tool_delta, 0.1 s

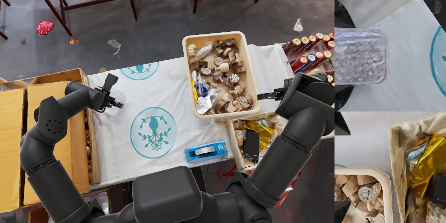R 489 991 345, -19 96 21, -98 -17 -11, 108. L -294 1086 357, 4 97 25, 91 7 -41, 90. Camera 1119, 0 96 27, 100 0 0

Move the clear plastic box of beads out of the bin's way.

R500500500500500500499 L506497485501501500459
